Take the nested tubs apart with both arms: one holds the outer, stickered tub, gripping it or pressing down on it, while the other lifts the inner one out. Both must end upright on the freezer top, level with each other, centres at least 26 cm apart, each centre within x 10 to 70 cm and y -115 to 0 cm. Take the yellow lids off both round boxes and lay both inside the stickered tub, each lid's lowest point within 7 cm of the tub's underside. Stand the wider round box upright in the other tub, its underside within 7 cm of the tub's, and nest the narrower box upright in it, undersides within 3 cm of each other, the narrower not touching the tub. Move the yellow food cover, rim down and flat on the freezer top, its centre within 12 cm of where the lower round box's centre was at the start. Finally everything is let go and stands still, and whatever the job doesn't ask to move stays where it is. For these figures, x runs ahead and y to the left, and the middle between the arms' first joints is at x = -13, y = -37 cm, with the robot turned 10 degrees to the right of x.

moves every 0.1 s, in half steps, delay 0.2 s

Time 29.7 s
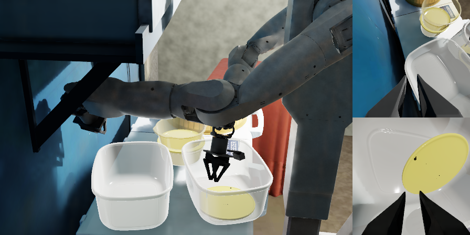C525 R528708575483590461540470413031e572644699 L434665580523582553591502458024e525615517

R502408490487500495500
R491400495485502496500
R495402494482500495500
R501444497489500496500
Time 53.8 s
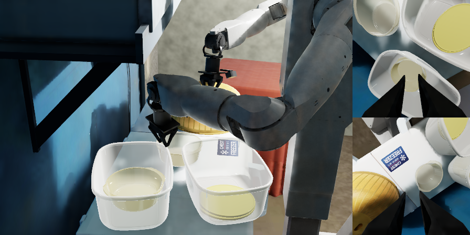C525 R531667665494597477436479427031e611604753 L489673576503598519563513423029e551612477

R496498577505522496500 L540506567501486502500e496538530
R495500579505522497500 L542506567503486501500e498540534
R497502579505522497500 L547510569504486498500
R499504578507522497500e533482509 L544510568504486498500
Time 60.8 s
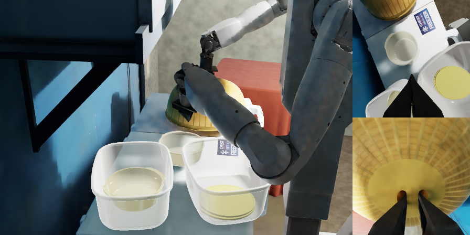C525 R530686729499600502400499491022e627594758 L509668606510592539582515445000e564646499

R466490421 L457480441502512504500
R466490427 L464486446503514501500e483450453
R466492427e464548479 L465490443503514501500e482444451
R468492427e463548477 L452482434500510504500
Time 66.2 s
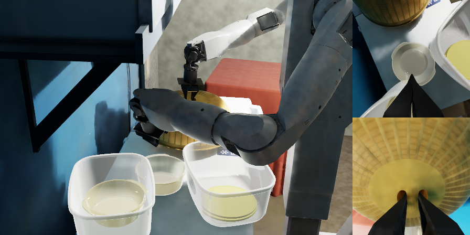C525 R511683685496600499401496490022e602614746 L481681588518590539585505448000e550629492

R534510574 L508530565498484496500
R530508570 L510538555497484499500
R528508560 L511540543497486499500
R523506549 L510536531497488499500
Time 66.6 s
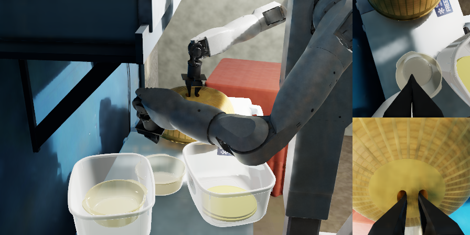C525 R516683698496600499401496490022e610609751 L481686600515590540591504459000e549633499

R517508532 L505522515497494499500
R515508528 L503520507497496499500
R514506526 L502522504
R514506526 L502524504
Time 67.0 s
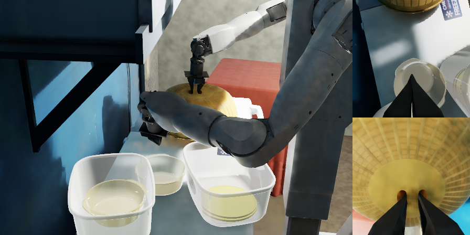C525 R518683704496600499401496490022e615605753 L482690604513591540593503463000e549637503

R514506526 L506524504
R513506523 L505522502
R514508520 L503520503498498501500
R513508523 L502520504
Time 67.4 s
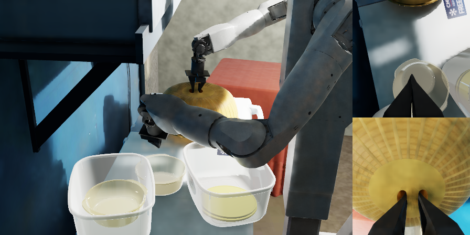C525 R519683707496600499401496490022e616604754 L482694605513591540593503465000e550638504

R512506521 L504518505
R509506515 L505514502
R510506511 L503508501
R508506507 L502506499
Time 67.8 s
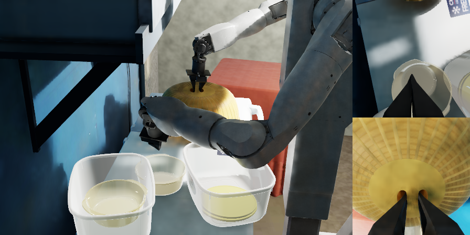C525 R520683709496600499401496490022e618603755 L482696605512591540594503465000e550639504

R508506507 L502506499
R507506506 L502504499
R507506506 L502504499
R507504506 L502504499
R504504505 L502504499
R502502504
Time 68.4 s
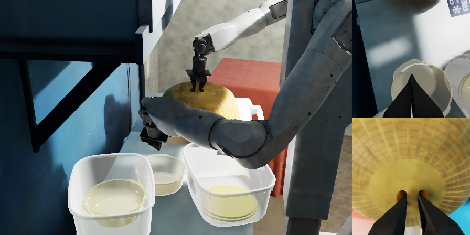C525 R521683710496600499401496490022e618603755 L482696605512591540594503465000e550639505

hold
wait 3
L500512500
L500526500
L503550501
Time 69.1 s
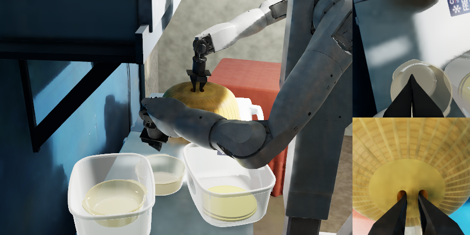C525 R521684710497600499401497490022e618602755 L482697605511591540594503466000e551639505

L504566500
L506564508
L505552515
L501524530
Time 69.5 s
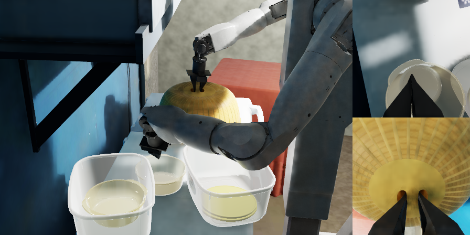C525 R521684710497600499401497490022e618602755 L482709605512591539594503466000e552642508

L499504540
L497494550
L494492554
L493494561
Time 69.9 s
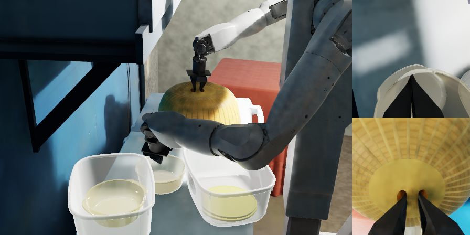C525 R521684710497600499401497490022e618602755 L483713611512591539594502465000e551644514

L494496564
L495496566
L496494568e493512556
L495494566e494510558
